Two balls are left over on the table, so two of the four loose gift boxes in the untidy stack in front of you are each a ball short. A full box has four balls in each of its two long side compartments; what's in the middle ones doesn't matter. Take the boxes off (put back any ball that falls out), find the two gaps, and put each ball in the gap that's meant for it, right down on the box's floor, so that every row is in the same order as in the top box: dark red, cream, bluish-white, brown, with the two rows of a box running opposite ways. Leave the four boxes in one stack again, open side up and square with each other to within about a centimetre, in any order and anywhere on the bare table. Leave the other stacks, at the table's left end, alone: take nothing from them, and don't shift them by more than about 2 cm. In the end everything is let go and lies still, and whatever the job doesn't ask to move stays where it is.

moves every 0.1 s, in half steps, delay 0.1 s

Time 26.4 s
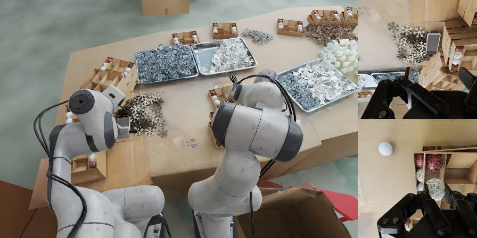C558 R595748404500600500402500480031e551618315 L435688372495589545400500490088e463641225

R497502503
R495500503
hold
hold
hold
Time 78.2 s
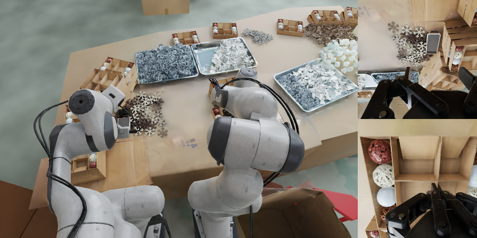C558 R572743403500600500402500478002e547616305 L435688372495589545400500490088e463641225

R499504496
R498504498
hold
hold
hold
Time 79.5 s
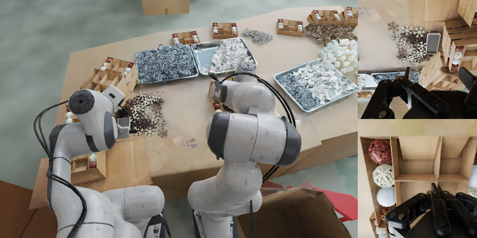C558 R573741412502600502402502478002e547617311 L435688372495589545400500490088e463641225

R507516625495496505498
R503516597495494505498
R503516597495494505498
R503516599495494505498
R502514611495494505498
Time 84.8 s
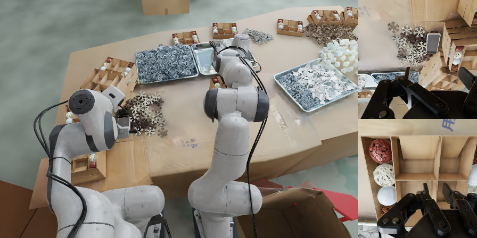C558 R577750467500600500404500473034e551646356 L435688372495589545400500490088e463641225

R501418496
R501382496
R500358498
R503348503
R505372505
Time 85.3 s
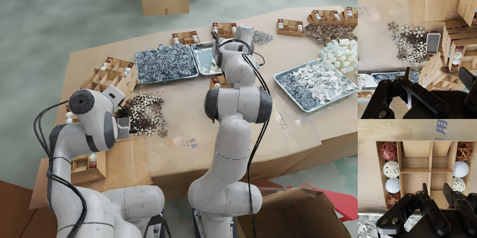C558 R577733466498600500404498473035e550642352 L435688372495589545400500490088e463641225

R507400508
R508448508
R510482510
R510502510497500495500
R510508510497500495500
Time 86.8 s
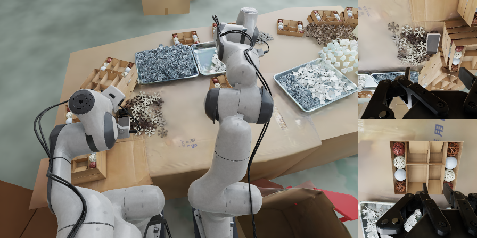C558 R577717467500600499404500472035e550641351 L435688372495589545400500490088e463641225

R499500496
R499500496
R497500495
R497500495
R497500495
R497500495
R497500495
R497500495
R497500495
R497500495
R497500497
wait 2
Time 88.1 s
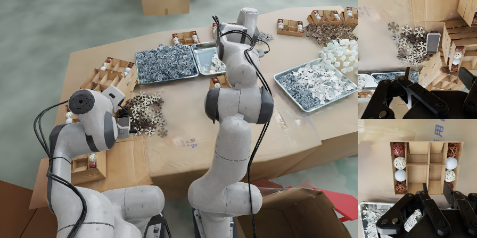C558 R578718467500600499404500472035e550641351 L435688372495589545400500490088e463641225

hold
hold
hold
hold
hold
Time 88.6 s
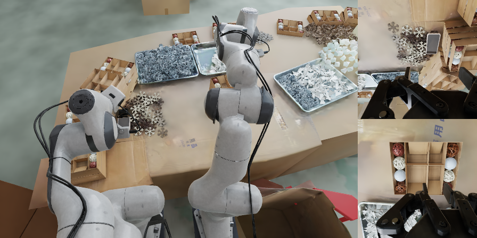C558 R577717467500600499404500472035e550640351 L435688372495589545400500490088e463641225

done
